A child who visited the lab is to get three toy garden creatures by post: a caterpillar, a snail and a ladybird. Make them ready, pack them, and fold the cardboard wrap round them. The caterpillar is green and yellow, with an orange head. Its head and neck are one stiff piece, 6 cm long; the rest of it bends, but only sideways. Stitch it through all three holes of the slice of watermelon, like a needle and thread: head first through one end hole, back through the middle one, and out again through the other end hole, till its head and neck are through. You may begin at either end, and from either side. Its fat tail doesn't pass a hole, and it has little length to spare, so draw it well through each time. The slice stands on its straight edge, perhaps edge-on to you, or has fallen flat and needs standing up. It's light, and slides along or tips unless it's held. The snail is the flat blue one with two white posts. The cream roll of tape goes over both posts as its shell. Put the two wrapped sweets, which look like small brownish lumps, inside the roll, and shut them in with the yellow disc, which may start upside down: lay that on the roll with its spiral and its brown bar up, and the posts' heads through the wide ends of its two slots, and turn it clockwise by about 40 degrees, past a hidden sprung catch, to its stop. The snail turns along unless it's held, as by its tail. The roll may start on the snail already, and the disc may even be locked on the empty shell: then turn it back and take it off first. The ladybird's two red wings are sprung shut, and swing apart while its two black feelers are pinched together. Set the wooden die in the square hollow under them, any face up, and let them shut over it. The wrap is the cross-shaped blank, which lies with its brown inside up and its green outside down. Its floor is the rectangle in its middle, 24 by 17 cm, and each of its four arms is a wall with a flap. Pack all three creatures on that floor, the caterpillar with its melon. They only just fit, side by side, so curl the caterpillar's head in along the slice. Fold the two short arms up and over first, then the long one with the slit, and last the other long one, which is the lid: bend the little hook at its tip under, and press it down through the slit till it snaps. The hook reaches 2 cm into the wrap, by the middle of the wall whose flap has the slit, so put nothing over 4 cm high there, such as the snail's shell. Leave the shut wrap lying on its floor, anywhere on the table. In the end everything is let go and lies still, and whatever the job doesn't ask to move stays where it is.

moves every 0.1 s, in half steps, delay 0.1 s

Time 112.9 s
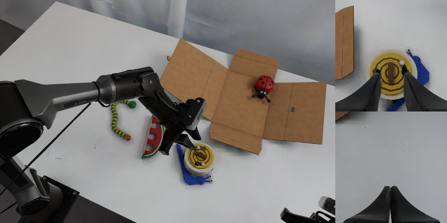C561 R581647265534578552584500446000 L517650311557576469453500412025

R503482507
R503482507
R502482505
R501482506
R501482508
R501482508
R501482508
R501482508
R501482508 L508518494
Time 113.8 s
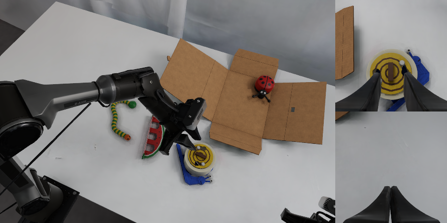C561 R582647265534578553584500446000 L517650311557576469453500412025

R501486506 L518536487
R501492502 L525550487
R500496500 L528560485
L525560487
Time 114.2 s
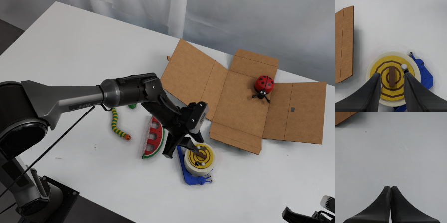C561 R582645266534577554584500446000 L520654310558576470454501411025

L521556488
L518554487
L518554487
L513540490
